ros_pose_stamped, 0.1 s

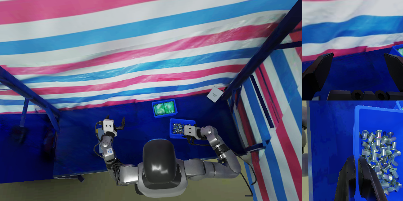R 180 -152 106, 7 68 -73, 99 -14 -4, 3. L 298 212 177, 92 -24 -31, -23 -97 6, 82. Camera -11 32 1153, 37 -2 -93, -8 -100 -1
right_pose: {position: {x: 0.1799, y: -0.1516, z: 0.1058}, orientation: {x: -0.708, y: -0.603, z: -0.267, w: 0.255}}
right_gripper: {position: 0.0029}
left_pose: {position: {x: 0.2978, y: 0.2124, z: 0.1769}, orientation: {x: 0.805, y: -0.078, z: 0.581, w: 0.091}}
left_gripper: {position: 0.0818}

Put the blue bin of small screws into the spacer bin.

right_pose: {position: {x: 0.1819, y: -0.1607, z: 0.1007}, orientation: {x: -0.707, y: -0.602, z: -0.261, w: 0.262}}
right_gripper: {position: 0.0000}
